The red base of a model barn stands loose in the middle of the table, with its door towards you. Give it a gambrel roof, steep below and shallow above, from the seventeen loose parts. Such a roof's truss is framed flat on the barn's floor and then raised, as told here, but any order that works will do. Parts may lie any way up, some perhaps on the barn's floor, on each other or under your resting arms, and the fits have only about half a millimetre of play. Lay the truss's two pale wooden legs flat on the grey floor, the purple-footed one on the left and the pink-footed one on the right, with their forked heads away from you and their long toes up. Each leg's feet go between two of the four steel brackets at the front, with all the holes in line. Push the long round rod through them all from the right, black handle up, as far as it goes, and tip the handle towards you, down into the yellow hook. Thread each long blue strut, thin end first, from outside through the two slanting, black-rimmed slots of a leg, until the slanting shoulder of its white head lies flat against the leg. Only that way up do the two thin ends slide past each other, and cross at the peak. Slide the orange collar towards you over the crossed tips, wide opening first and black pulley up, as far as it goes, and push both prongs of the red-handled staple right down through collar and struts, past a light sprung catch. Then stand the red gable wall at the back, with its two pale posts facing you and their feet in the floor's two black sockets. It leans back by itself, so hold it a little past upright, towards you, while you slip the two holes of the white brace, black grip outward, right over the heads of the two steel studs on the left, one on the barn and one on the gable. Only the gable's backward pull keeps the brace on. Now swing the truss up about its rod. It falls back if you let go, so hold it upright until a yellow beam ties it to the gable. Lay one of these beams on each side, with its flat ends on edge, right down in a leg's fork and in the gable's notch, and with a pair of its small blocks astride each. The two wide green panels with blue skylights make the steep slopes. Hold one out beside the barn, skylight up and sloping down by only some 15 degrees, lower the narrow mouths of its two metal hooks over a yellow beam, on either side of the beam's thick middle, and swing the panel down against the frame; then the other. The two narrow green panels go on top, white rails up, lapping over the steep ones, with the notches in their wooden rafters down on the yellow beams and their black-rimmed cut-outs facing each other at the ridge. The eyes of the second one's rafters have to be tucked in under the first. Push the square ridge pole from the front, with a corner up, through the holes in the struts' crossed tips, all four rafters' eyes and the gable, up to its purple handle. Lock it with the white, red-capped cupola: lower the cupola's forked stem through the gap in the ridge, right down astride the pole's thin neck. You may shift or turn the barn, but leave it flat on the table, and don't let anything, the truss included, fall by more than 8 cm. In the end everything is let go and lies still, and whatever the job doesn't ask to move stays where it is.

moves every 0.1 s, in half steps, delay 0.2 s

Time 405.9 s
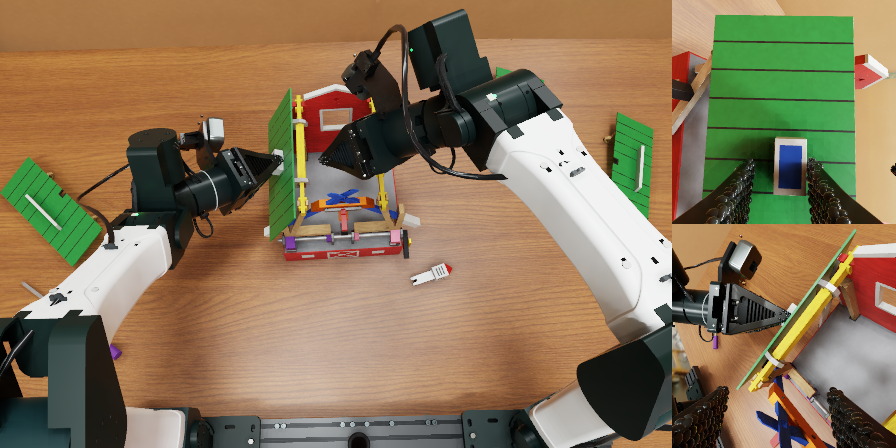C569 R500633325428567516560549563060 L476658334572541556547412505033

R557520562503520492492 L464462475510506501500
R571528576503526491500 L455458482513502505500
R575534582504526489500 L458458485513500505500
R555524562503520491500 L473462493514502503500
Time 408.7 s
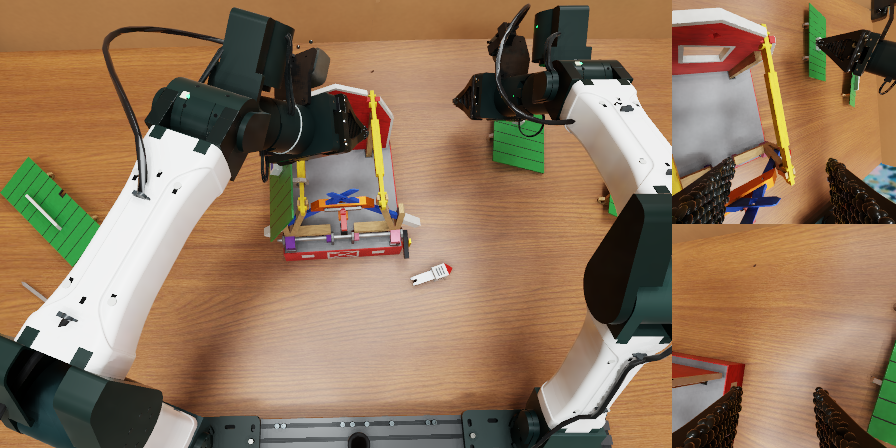C569 R557662366465579551593532516043 L502632330559574533580442487059

R582542525496522488500 L504488514
R585540524498524489500 L502490511
R600546524496526488500 L502494507
R584538519497522490500 L501496504
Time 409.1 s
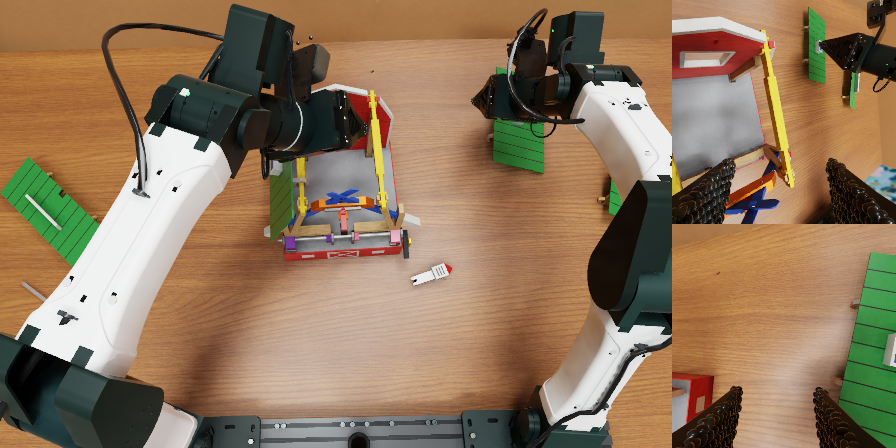C569 R567668369472580552595529507043 L502631331559573534581442486059

R579538517497522490500
R572534517499520491500
R574536513497520490500
R571538510495520490500
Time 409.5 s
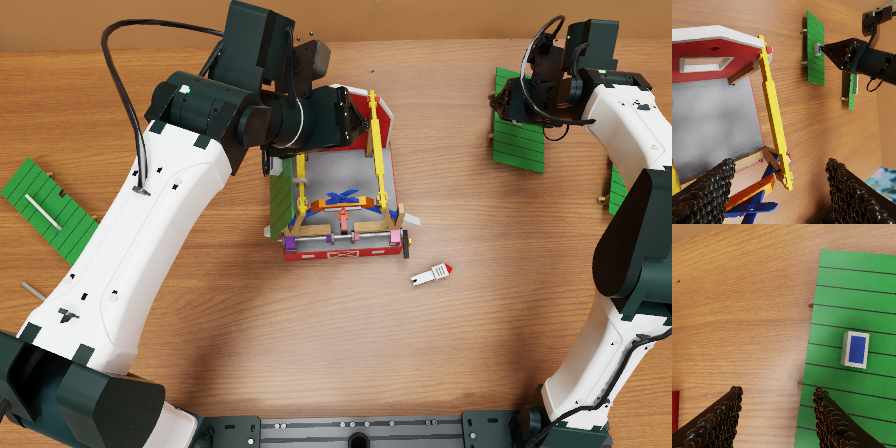C569 R577673371478582554596526499043 L502631332559573535580442486059

R564534510497518490500
R555526511499516491500
R550524509498514493500
R547524506496514494500
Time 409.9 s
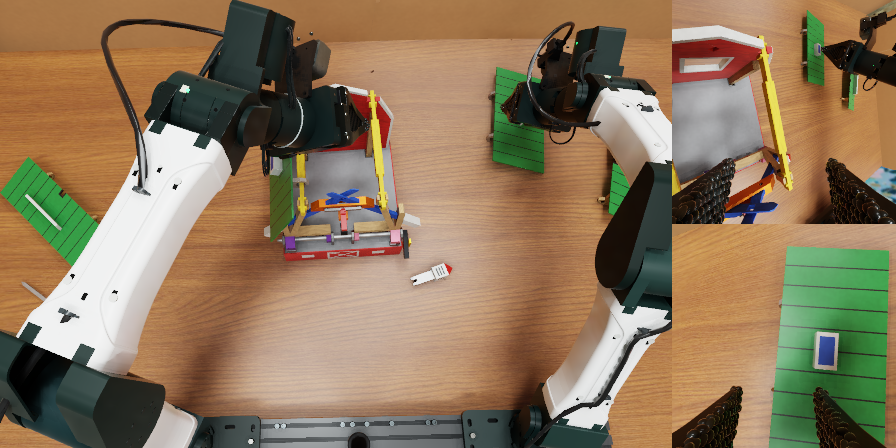C569 R583677372483583554597524493043 L502631332559573535580442486059

R547524506496512494500
R546522508498512493500
R545520510498512493500
R542516508500510494500
